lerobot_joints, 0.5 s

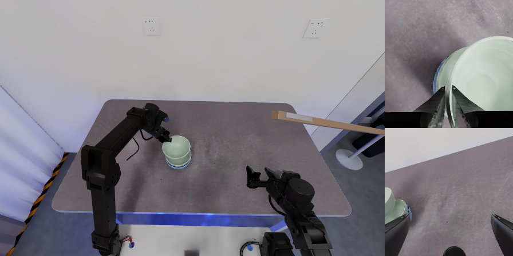R joints 3 24 32 -26 -14 18, 239 -247 237, 90 28 -34, 15 -92 -36, 89. L joints -13 117 106 -60 25 24, 437 127 143, 17 -48 -86, -68 -69 25, 6. Camera -74 11 822, 66 0 -75, 2 -100 2
{"right_j1.pos": 3.5, "right_j2.pos": 23.9, "right_j3.pos": 31.7, "right_j4.pos": -26.4, "right_j5.pos": -13.9, "right_j6.pos": 18.1, "right_grip.pos": 100, "left_j1.pos": -13.4, "left_j2.pos": 116.7, "left_j3.pos": 105.9, "left_j4.pos": -59.9, "left_j5.pos": 24.9, "left_j6.pos": 24.0, "left_grip.pos": 7}

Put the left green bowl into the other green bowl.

{"right_j1.pos": 3.5, "right_j2.pos": 23.9, "right_j3.pos": 31.7, "right_j4.pos": -26.4, "right_j5.pos": -13.9, "right_j6.pos": 18.1, "right_grip.pos": 100, "left_j1.pos": -14.1, "left_j2.pos": 119.8, "left_j3.pos": 109.3, "left_j4.pos": -61.1, "left_j5.pos": 25.8, "left_j6.pos": 25.0, "left_grip.pos": 0}
